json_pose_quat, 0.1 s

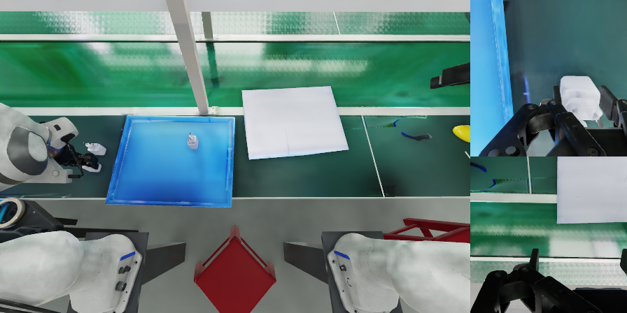R 346 -431 399, 47 1 -88, -2 100 0, 88. L 297 516 40, 0 0 -100, 3 100 0, 46. Camera 71 3 713, 36 -1 -93, 0 -100 0
{"right": {"position": [0.346, -0.431, 0.399], "rotation": [0.243, -0.011, 0.970, 0.002], "gripper": 0.088}, "left": {"position": [0.297, 0.516, 0.040], "rotation": [0.001, 0.015, 1.000, -0.001], "gripper": 0.046}}

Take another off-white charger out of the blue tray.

{"left": {"position": [0.296, 0.515, 0.043], "rotation": [0.000, 0.015, 1.000, -0.002], "gripper": 0.069}}
